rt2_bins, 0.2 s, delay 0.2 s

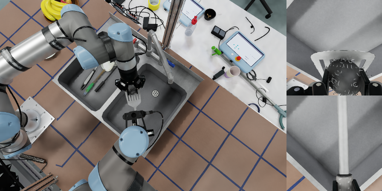R 430 -250 291, -2 -2 -100, 76 -65 0, 20. L 566 -96 293, -31 -34 -89, 75 -67 0, 39. Camera 492 -229 976, 13 12 -98, 64 -77 -1

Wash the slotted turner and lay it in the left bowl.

0 128 128 128 128 128 128 255 122 121 125 128 128 128 255
